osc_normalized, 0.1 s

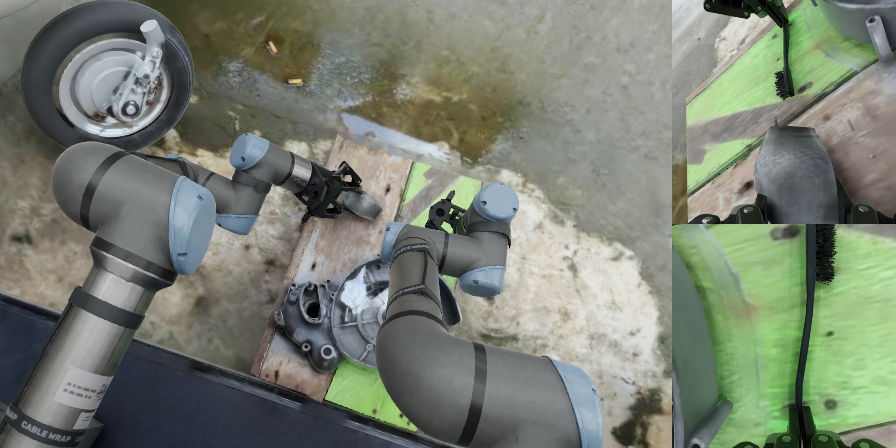R 703 -225 161, -18 -2 -98, 98 -8 -17, 6. L 718 28 178, 23 -71 -67, -88 14 -45, 45. Camera 373 -106 1445, 21 12 -97, 48 -88 0

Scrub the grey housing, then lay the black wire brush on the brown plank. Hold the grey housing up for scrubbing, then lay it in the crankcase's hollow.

[0.003, -0.005, 0.014, 0.000, 0.000, 0.000, 0.99, 0.000, 0.000, 0.000, 0.000, 0.000, 0.000, 0.90]
